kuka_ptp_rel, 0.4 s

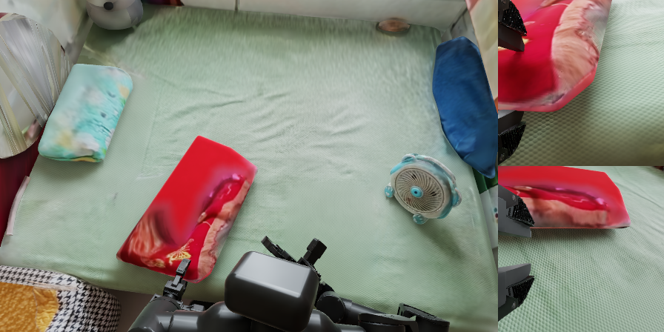R joints -11 -49 74 -126 -93 -27 -40, 313 -22 133, 62 44 -65, -26 -67 -70, 33. L joints 57 23 3 -117 -74 -1 -8, 207 275 44, 72 -14 -68, -67 12 -73, 66. Camera 27 52 1344, 44 2 -90, 9 -100 2

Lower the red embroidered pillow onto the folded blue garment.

R: PTP_REL {A1 0.04, A2 0.01, A3 -0.07, A4 0.00, A5 0.01, A6 0.04, A7 -0.03}
R: GRIP(34.9)
L: PTP_REL {A1 -0.06, A2 -0.16, A3 0.09, A4 -0.11, A5 -0.12, A6 -0.05, A7 0.06}
L: GRIP(38.0)
